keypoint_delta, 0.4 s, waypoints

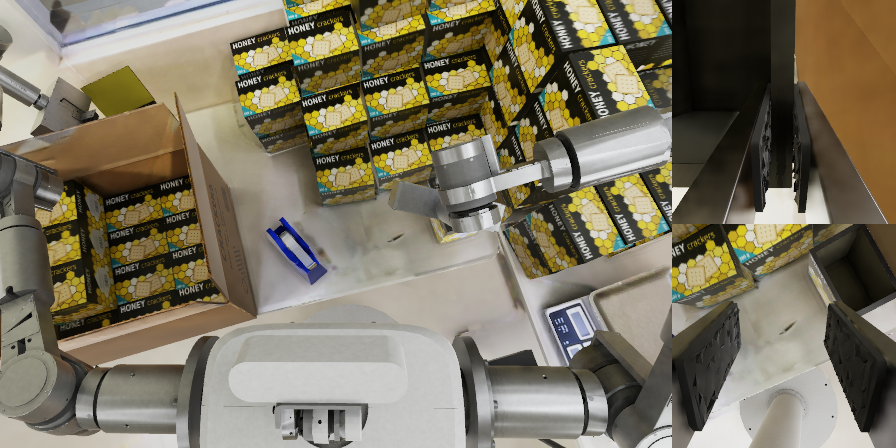R 132 806 295, -2 91 42, 97 12 -21, 40. L -604 987 515, 53 83 -20, 15 -32 -93, 7. Camera 1179, -5 95 29, 100 5 0

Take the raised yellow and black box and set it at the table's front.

R500500500504501499496500501 L649391536417527481411523464
